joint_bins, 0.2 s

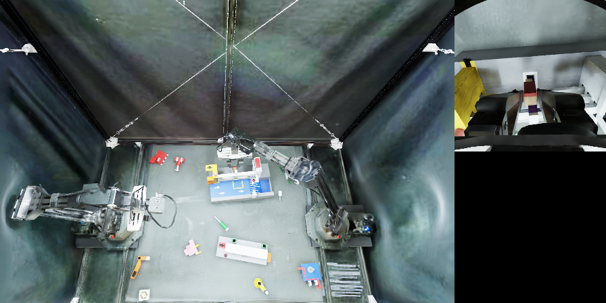R joints -36 38 -34 12 95 52, 247 -43 106, -26 -5 -96, 4 -100 4, 15. L joints 0 -43 32 0 84 0, 3 283 253, -1 -30 -96, 100 -1 -1, 20. Camera -204 28 1219, 43 -3 -90, -1 -100 3

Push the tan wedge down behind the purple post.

128 128 131 128 125 128 0 128 128 128 128 128 128 80
